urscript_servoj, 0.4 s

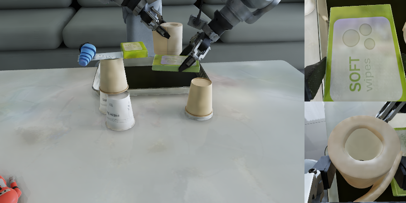R joints -57 45 -34 112 13 -20 -16, 207 84 134, 15 76 -64, 98 -19 0, 65. L joints 25 -36 52 -87 -19 -4 42, 310 101 70, -8 -64 -76, -99 13 0, 92. Camera 1055 -10 383, -86 3 -51, 4 100 -1
servoj([-1.0022, 0.7826, -0.5918, 1.9559, 0.2229, -0.3457, -0.2864]) # right
rq_move(90) # right
servoj([0.4289, -0.6351, 0.9158, -1.5151, -0.3238, -0.0620, 0.7337]) # left
rq_move(22) # left

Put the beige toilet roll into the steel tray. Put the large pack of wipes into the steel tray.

servoj([-1.0776, 0.8413, -0.6066, 1.8335, 0.1952, -0.2640, -0.1759]) # right
rq_move(117) # right
servoj([0.4801, -0.7123, 0.9335, -1.3873, -0.3024, -0.1101, 0.6761]) # left
rq_move(53) # left
